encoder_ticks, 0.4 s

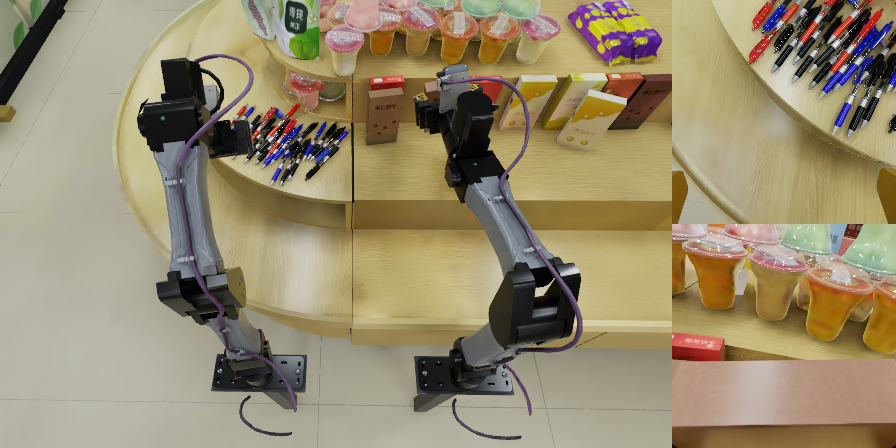R joints 9 88 78 3 6 -10, 496 -170 362, 99 5 -12, 7 -98 19, 78. L joints 10 97 126 -85 0 0, 367 291 351, 56 9 -82, 17 -99 0, 92. Camera -162 34 944, 51 3 -86, 1 -100 -2
2151,3049,2932,2085,2119,1930,78,2159,3154,3486,1086,2053,2048,92

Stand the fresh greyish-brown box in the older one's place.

2111,3259,3173,1916,2105,2072,51,2164,3155,3491,1076,2055,2053,93
